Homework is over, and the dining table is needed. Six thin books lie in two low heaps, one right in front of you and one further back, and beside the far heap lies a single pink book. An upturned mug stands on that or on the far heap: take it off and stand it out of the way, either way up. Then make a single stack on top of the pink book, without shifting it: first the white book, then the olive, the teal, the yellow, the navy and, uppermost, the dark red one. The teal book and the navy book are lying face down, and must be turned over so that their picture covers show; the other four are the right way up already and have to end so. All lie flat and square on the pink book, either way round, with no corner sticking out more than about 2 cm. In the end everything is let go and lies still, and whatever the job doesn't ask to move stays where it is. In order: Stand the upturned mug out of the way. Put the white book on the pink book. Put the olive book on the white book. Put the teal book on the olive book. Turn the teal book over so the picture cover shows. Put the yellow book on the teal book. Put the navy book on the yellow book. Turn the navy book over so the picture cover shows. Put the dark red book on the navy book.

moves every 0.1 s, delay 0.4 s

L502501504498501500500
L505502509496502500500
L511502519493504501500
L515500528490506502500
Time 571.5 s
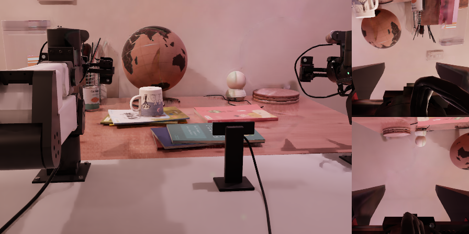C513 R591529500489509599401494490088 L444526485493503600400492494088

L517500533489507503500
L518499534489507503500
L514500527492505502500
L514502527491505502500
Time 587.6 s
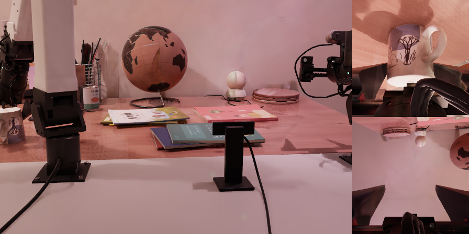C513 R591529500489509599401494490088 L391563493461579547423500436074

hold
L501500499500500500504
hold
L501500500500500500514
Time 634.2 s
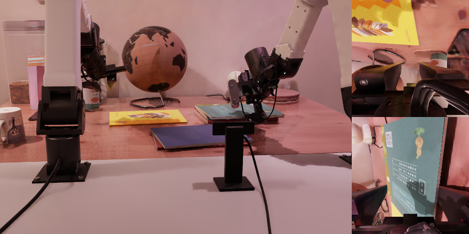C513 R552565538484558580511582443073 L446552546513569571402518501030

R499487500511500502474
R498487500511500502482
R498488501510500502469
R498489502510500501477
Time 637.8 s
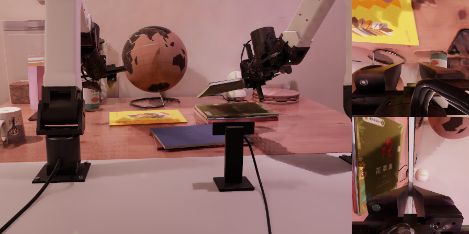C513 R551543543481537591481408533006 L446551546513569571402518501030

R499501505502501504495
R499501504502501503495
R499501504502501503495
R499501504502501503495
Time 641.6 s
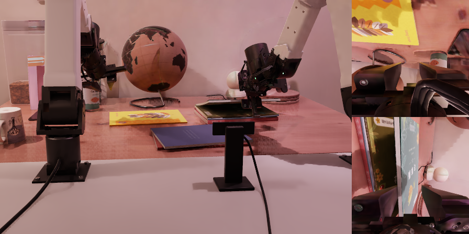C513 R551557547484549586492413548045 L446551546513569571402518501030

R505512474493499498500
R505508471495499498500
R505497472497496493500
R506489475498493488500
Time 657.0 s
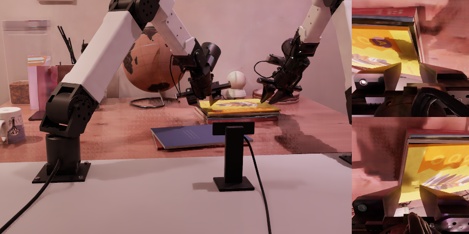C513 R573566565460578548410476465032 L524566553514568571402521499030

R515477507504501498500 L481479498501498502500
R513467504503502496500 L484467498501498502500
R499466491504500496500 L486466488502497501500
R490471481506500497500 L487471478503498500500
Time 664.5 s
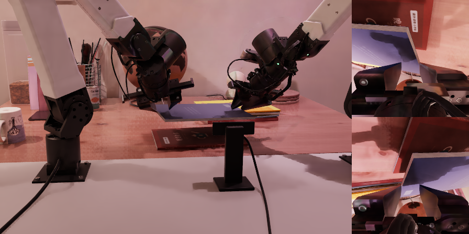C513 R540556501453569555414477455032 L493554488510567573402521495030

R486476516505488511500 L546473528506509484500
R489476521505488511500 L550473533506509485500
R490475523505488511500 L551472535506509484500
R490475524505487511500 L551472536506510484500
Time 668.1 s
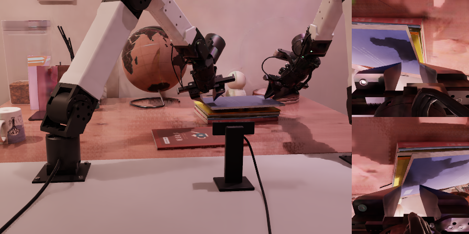C513 R573560554455570556412476460032 L526560543516570570402522500030

R471492499507488510500 L537487502507510487500
R474489499507489509500 L534486502506509488500
R477484500507490508500 L531483502506508489500
R489482504506494505500 L517485502505504493500
R501484509506497502500 L502491503503501497500
R501485509506498501500 L502491503503501497500
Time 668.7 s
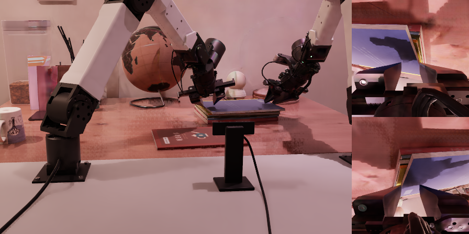C513 R573564554455569557412476459032 L526564543516570570402522500030

R508485509506499499500 L493489502502500499500
R517485510504501498500 L484486501502498500500
R517474508504502496500 L483474500502497501500
R511465505504501495500 L487461501503497501500
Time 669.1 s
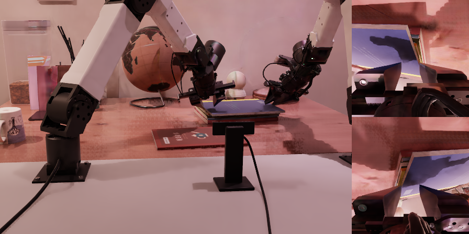C513 R573564554453568556413475459031 L526564543516569570402522501030

R502466500507497491500 L489462494504498501500
R498473496509494487500 L488471487504499500500
R495482493511491483509 L486483481503500499500
R494486492512489482509 L485487479503500498500
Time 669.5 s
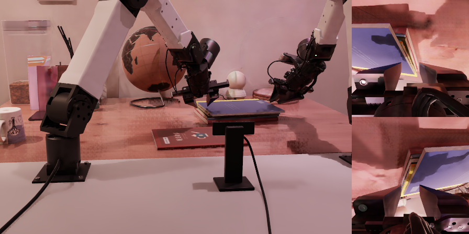C513 R578560555456570556411476460031 L519560541512572569402518498030

R494486493514489481511 L486486480505501497500
R494485494515488481507 L487485481506501497500
R493484495515488482510 L487485482505501497500
R493484495515488482507 L487486481505501497500
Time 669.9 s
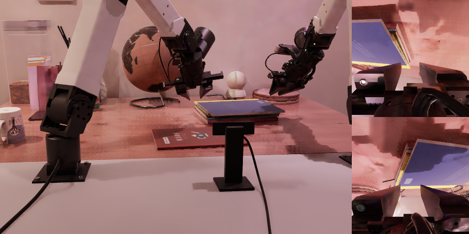C513 R576556550462573556413493450039 L513556532509573568401515497030

R493484495515489482509 L487486480505501496500
R493484495515489482506 L488486481505501496500
R493483496515489482510 L488486481505501496500
R492483496515488483507 L488487480505501497500
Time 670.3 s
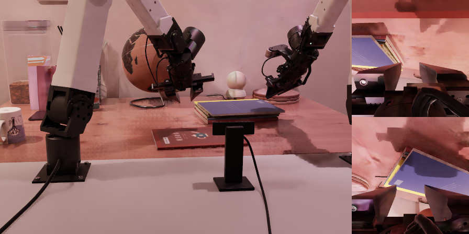C513 R572556544469575559424517438052 L505556522510572568401515499030

R492483495515488483510 L488487480505501497500
R492483495515488483506 L487487480505501497500
R492483495515489483509 L486487481505500497500
R492483495514489483507 L486488481505500497500
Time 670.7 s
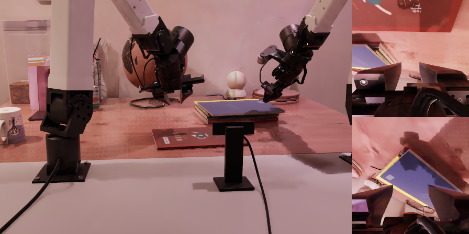C513 R569556538475574563440539430064 L498555511511572568401515500030

R492483495514489483510 L486489479504500497500
R491483495515489484507 L485490479504500497500
R490485496515489484509 L486490480504500497500
R489485497514489485506 L487490482504500497500
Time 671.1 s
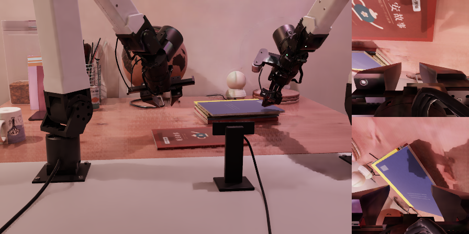C513 R566555532481572567462558427075 L492554501512572569401515501030

R486495503513490487500 L493490490504500497500
R484502508512491489500 L498491497504500497500
R488499510510495494500 L501490502504499497500
R489495512509496497500 L502490504504499497500
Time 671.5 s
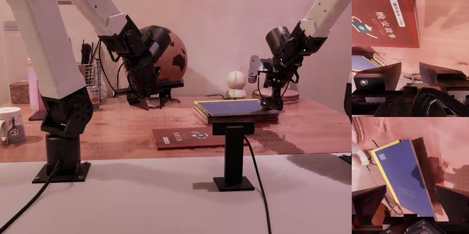C513 R563556527485568572487571430087 L485554491513571569401515502030

R489495512508497498500 L503490505504499497500
R489497510508497497500 L503489506504499497500
R491494510508497498500 L503489506504499497500
R492492510507498499500 L503489506504499497500
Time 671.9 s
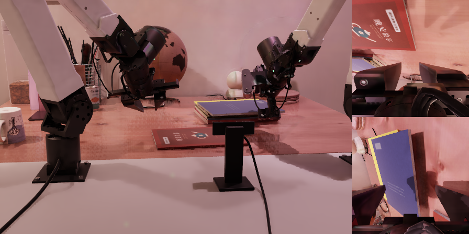C513 R559561528485565574502575434087 L484555489513572569401515503030

R494490509507498500500 L503491505503499497500
R493490509507499500500 L503494504502500498500
R493490510507499500500 L502496502
R493492509506498500500 L501498501
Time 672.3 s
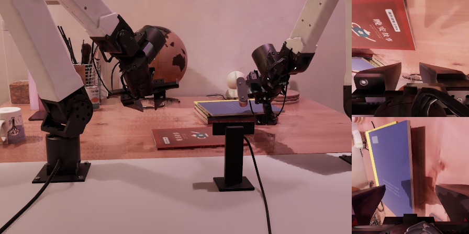C513 R556565529486565575509576436087 L484554489513571569401515502030

R493490510506499500500
R494490507505499501500
R496490505504499501500
R497490505504499502500
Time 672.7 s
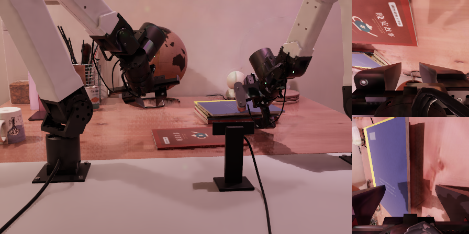C513 R555567529485563576512577438087 L485552490514569571401517502030

R497490505503500502500
R497490504503500502500
R498490504503500501500
R498491504503500502500
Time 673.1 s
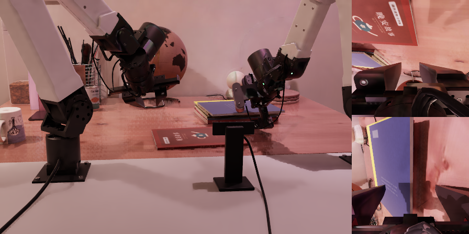C513 R554567530485562577513578439087 L485552490514569571401517503030

R498493504
R498495503
R499496502
R500497501
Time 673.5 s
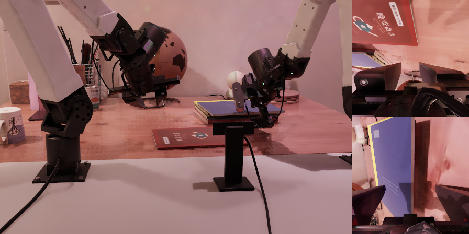C513 R554566530485562577512579440087 L485552490514569571402517503030

hold
hold
hold
hold
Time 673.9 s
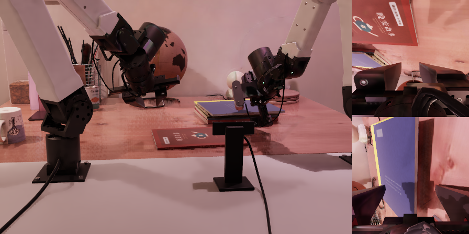C513 R553565531484560578511580441087 L485552490514569571402517503030

R499500506
R497500511
R496501513
R496503512499499499500
R497503512
R496503512
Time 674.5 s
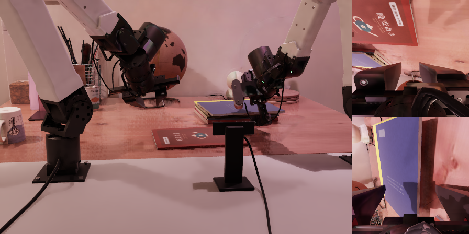C513 R553564534484559579510581442087 L485552490514569571402517503030

R499493503502499500485
R501483493505499500485
R501483491507499501475
R501487494508499501482
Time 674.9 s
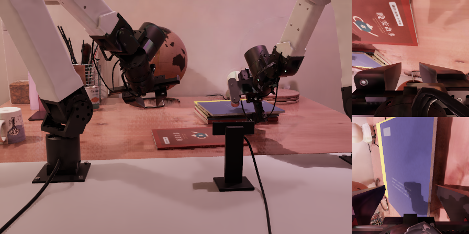C513 R551564539484559579511581442087 L485552490514569571402517503030

R501490496509500501474
R500488498510500502483
R500487500511501502475
R500487501511501502482
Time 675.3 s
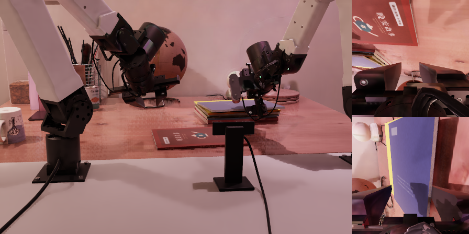C513 R552559536482554582511584447057 L485552490514569571402517503030

R499488502510501502468
R499490502510500502476
R500492502507500502491
R501499499502500500494
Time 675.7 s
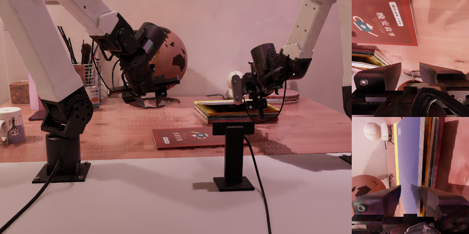C513 R552556535481544588509590457024 L485552490514569571402517503030

R500478500499503506495
R500455502498505513495
R499438504499507519495
R498434505500507521495
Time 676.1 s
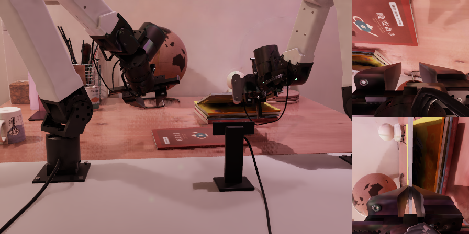C513 R551553536480535592506594465006 L485552490514569571402517503030

R499439504499507520495
R499439504498508520495
R500461503495512534495
R501484501491517548495
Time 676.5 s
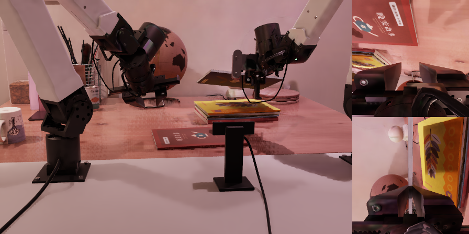C513 R551533537480533592487592464006 L485552490514569571402517503030

R501498500488519557495
R501495501489520560495
R500491502491521561495
R500491503491521561495
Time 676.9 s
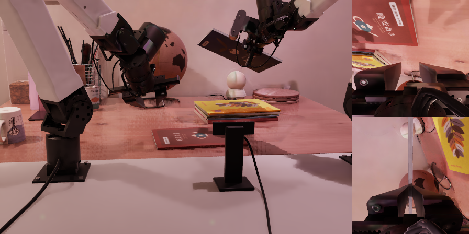C513 R550519538479532592449577462006 L485552490514569571402517503030

R501490503491521561495
R501490503491521561495
R501490503491521562495
R500490502491520562495
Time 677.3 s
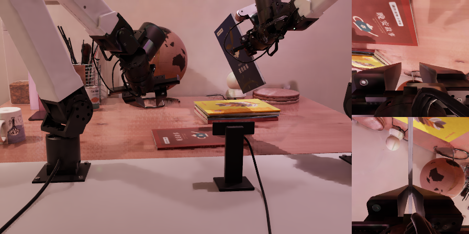C513 R551520538480534592405516473006 L485552490514569571402517503030

R500490502491520561495
R500491502491520561495
R500506506493516544495
R500521509496511528495
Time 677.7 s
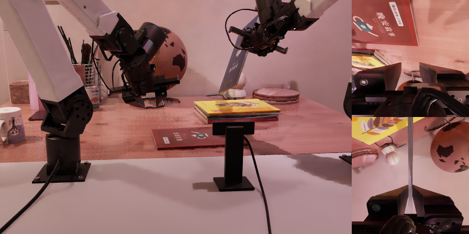C513 R551519538480534592417445502006 L485552490514569571402517503030

R500526510498507516495
R499525510499506514495
R498521511500505514495
R498520511500505513495
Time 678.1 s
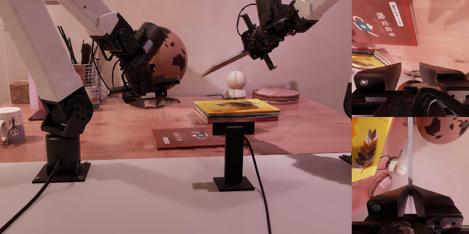C513 R552524540480534592461411525006 L485552490514569571402517503030

R499509508502504509495
R500505507502503507495
R500505507502503507495
R500508506501503506495
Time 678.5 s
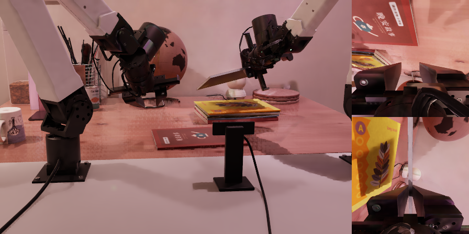C513 R551538542481537591476409533006 L485552490514569571402517503030

R500507505501503505495
R500503505502503505495
R500502505502502504495
R501501505502502503495
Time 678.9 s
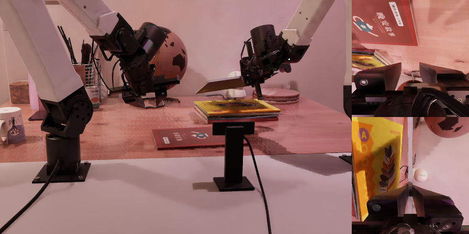C513 R551543544481537591484408535006 L485552490514569571402517503030

R501501505502502503495
R500501504502502503495
R500499504502502503495
R500497503502501502495
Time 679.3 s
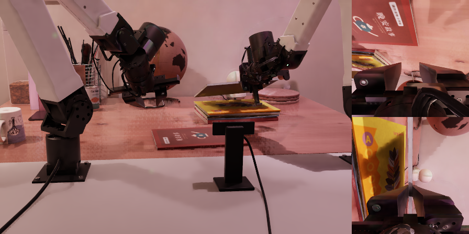C513 R551546545481538591489407536006 L485552490514569571402517503030

R501495503503501501495
R501494503503501500495
R501494503503501500495
R501495502
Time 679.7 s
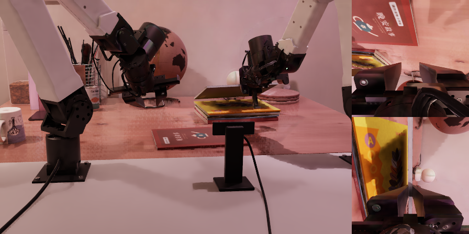C513 R550548545481538590492408537006 L485552490514569571402517503030

R501496502
R501498501
hold
hold
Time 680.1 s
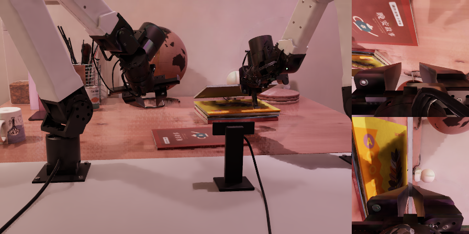C513 R550547545480537591493407536006 L485552490514569571402517503030

hold
hold
R501504499
R501507499
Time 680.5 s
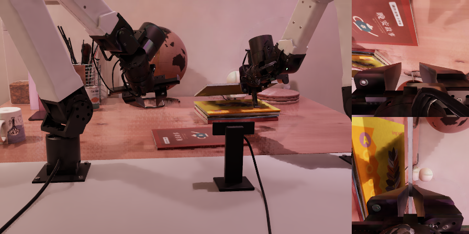C513 R551547546481536592493407535006 L485552490514569571402517503030

R503513498
R504517497500500501495
R503513498500500501506
R501506499
R501505498498500500514
